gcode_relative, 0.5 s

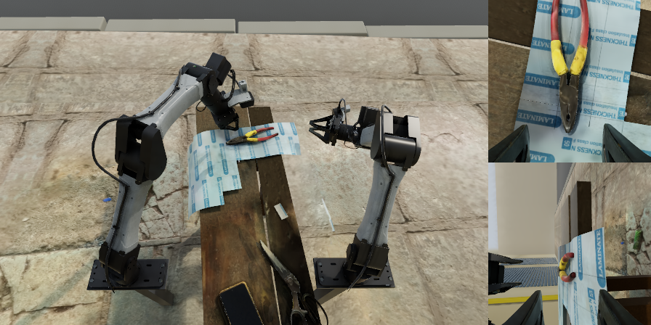R 494 -257 34, 36 93 -12, 2 -13 -99, 38. L 444 26 124, 14 -39 -91, -94 -35 1, 50. Camera -180 -7 873, 53 0 -85, -1 -100 0

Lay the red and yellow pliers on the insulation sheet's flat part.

M2
